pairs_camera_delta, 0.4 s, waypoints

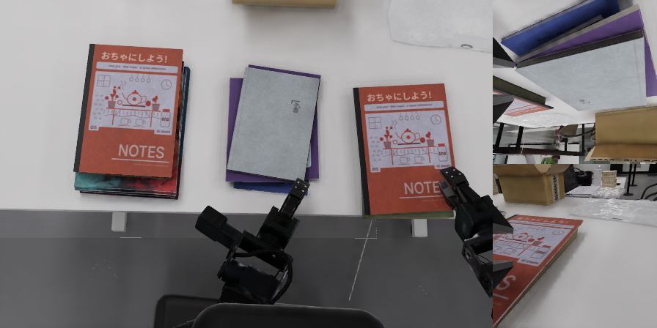R 374 31 1105, -27 -69 67, 16 65 74, 29. L 94 52 1099, 43 -68 59, 23 -56 -80, 28. Camera 1152, 0 -22 -98

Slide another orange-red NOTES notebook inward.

R: position x=+28 y=+8 z=+2 rotation rx=+0.3 ry=+0.5 rz=+1.0 grip=-1 | L: position x=+51 y=+1 z=+10 rotation rx=-2.1 ry=+0.3 rz=+4.1 grip=+1
